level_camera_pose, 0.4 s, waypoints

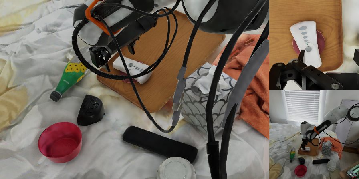R -190 780 702, -1 100 0, -78 -1 -63, 88. Camera 862, -15 79 60, 98 18 0
R453695425499600500422499437088

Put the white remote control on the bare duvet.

R458701435499600500438499422088
